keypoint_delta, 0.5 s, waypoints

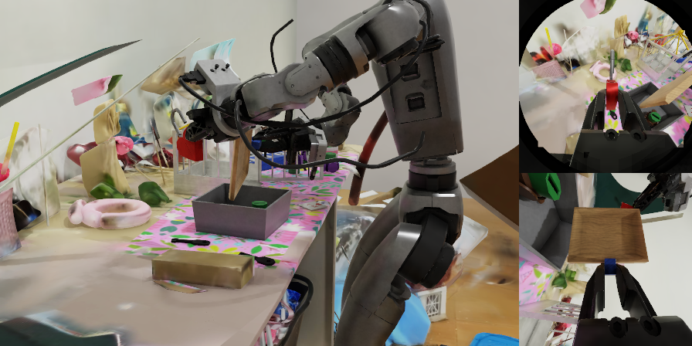R -3 229 1146, -84 6 -54, 10 -96 -26, 14. L -97 182 972, -61 42 67, 74 0 67, 16. Camera 368, 0 24 97, 100 0 0

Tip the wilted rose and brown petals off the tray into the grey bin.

R493504505511466478515494484 L500500500488500489512500511
